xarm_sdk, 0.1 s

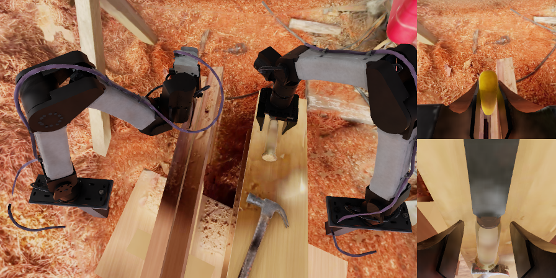R 242 -152 16, -2 -1 -100, -14 -99 1, 61. L 352 99 113, 99 -9 -13, -9 -100 2, 19. Camera -193 19 781, 44 2 -90, 7 -100 1
right.set_servo_cartesian([242.1, -151.8, 15.6, 179.2, 0.8, -8.1])
right.set_gripper_position(600)
left.set_servo_cartesian([351.5, 99.1, 112.8, 169.4, -82.3, 5.6])
left.set_gripper_position(188)

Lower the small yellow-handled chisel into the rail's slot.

right.set_servo_cartesian([244.2, -152.5, 14.9, 179.3, 0.6, -8.1])
right.set_gripper_position(608)
left.set_servo_cartesian([355.8, 101.8, 106.8, 174.5, -81.7, 0.0])
left.set_gripper_position(0)
